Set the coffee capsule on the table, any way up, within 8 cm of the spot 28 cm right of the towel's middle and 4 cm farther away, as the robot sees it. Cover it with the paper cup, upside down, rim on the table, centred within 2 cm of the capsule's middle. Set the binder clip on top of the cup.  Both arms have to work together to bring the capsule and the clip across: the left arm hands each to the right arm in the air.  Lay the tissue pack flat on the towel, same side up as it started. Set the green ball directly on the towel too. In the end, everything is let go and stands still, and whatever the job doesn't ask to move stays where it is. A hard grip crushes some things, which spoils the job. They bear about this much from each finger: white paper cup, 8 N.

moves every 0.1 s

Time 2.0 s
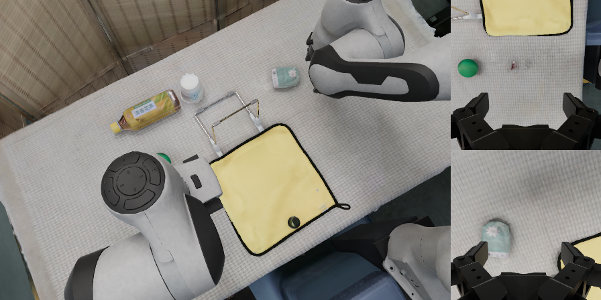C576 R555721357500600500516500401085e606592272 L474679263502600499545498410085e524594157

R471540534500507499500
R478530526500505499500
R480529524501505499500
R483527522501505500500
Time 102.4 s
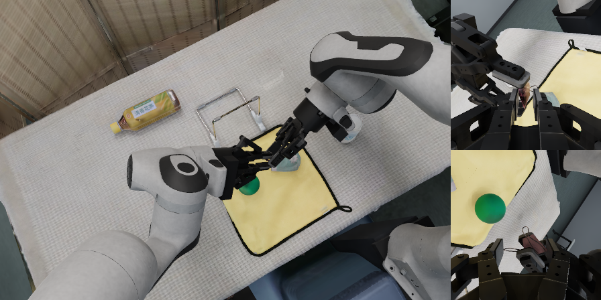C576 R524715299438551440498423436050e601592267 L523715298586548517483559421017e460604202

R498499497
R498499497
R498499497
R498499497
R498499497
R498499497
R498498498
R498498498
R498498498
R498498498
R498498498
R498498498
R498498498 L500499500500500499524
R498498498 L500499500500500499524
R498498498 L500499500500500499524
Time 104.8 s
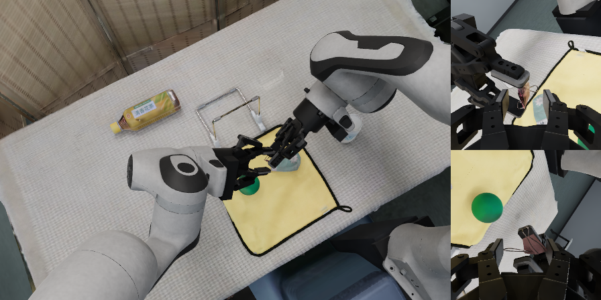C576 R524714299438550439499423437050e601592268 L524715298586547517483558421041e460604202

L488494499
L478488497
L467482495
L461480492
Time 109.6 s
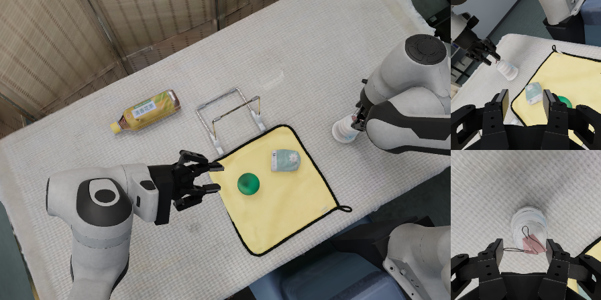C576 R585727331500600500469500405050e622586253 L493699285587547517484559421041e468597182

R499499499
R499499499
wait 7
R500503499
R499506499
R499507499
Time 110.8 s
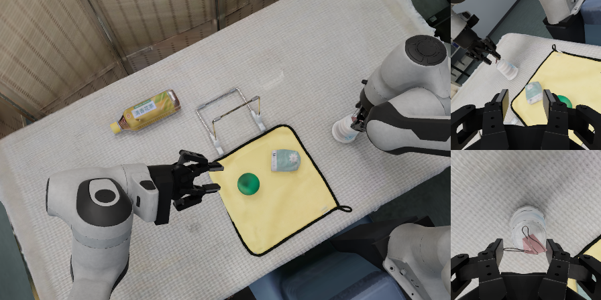C576 R584727330500600500469500405050e622586253 L493699285586547518484559421041e468597182

R498510499
R498512500
R498513501
R498511502
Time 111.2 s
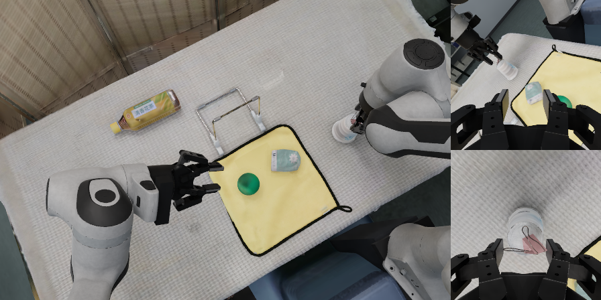C576 R584729329500600500469500405050e621586253 L493699285586547518484559421041e468597182

R498509503
R498507504
R498506504
R498505504500501500514
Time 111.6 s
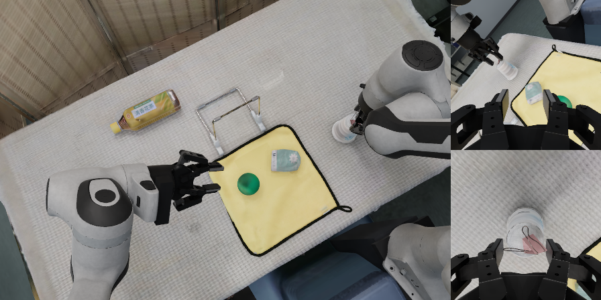C576 R584730329500600500469500405050e621587254 L493699285586547518484559421041e468597182

R498505503500501500513
R498504503500501500513
R498502503500501500507
R498500503
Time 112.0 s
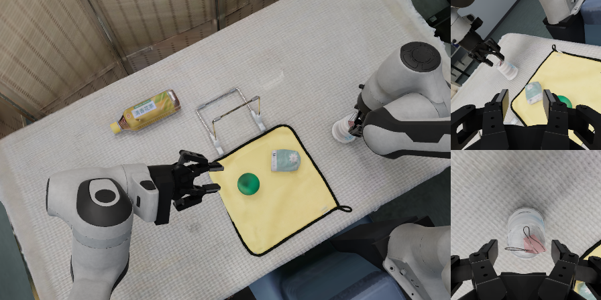C576 R584731330500600500468500405063e620587256 L493699285586547518484559421041e468597182

R498499502
R498498501
R499499500
hold
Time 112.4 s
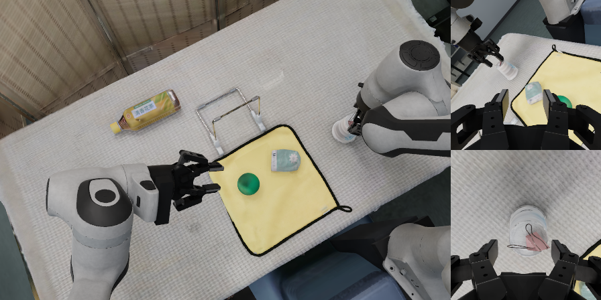C576 R584731330500600500468500405063e619587256 L493699285586547518484559421041e468597182

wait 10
R501487500
R501474500
R501462501500500501517
R501453501501499501517
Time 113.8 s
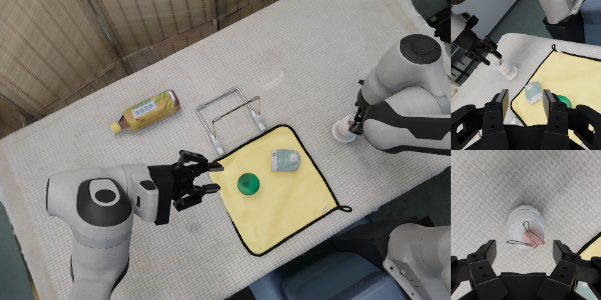C576 R583726330500600498468498405071e622586253 L493699285586547518484559421041e468597182

R502449501502499501514
R503449500502499500505
R504450499
R505452499
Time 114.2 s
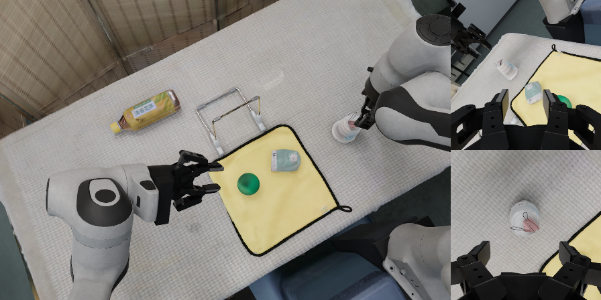C576 R582713330499600498468497405080e628586243 L493699285586547518484559421041e468597182

R506466500
R506479500
R507490500
R507497500
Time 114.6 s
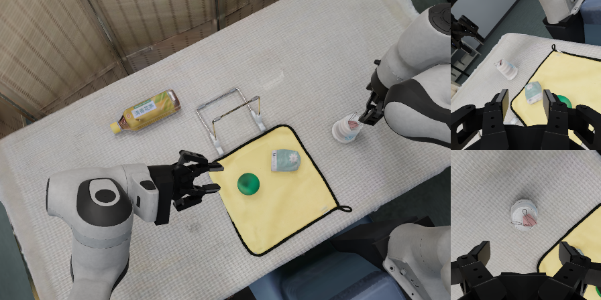C576 R582706330498600498468498405080e632587238 L493699285586547518484559421041e468597182

R507498501
R507499501
R505498501
R503498500
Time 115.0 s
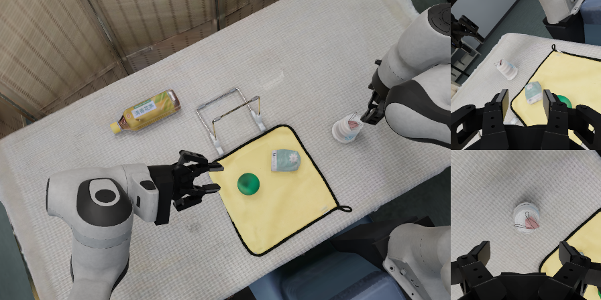C576 R583706330500600499468499405080e632587238 L493699285586547518484559421041e468597182

R502499499
hold
hold
hold
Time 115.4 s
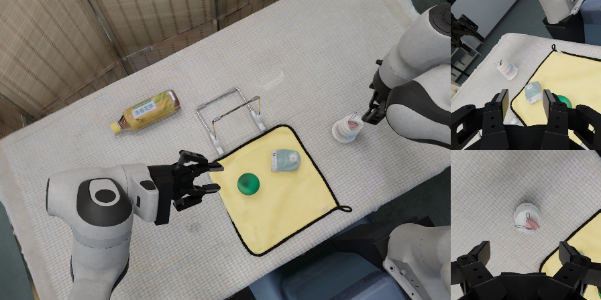C576 R584706330500600500468500405080e632587237 L493699285586547518484559421041e468597182

hold
hold
hold
hold
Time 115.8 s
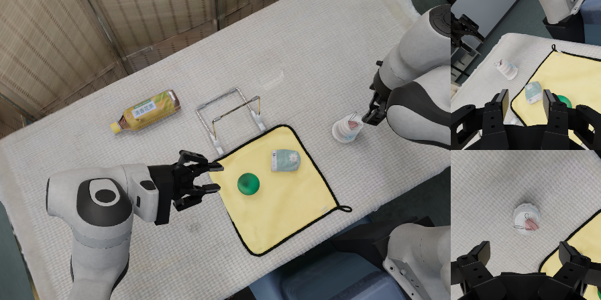C576 R584706330500600499468500405080e632587237 L493699285586547518484559421041e468597182

hold
hold
hold
hold
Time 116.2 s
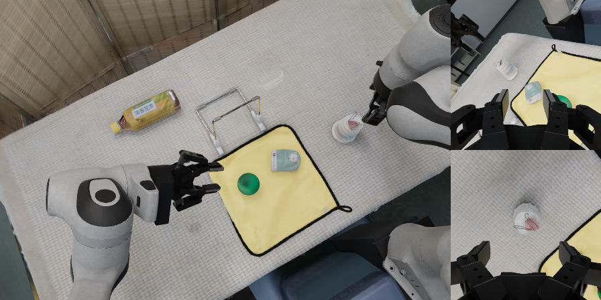C576 R584706330500600499468500405080e632587237 L493699285586547518484559421041e468597182

hold
hold
hold
hold
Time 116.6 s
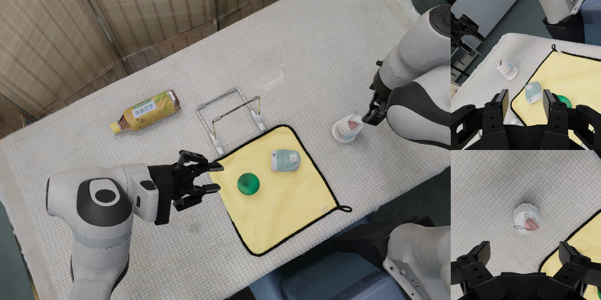C576 R584706330500600499468500405080e632587237 L493699285586547518484559421041e468597182

hold
hold
hold
hold
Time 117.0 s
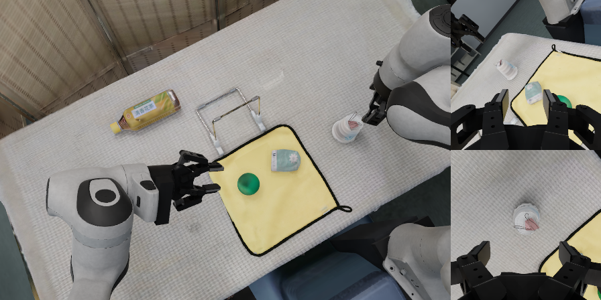C576 R584706330500600499468500405080e632587237 L493699285586547518483559421041e468597182

done
